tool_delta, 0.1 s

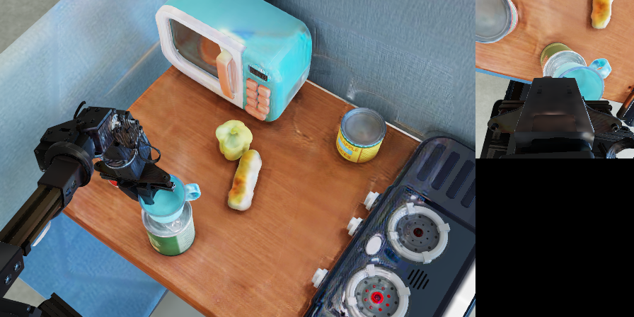R -121 727 338, 16 99 -4, 95 -17 -27, 5. Camera 859, 0 88 47, 100 0 0

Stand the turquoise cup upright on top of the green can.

R500496516500500497495
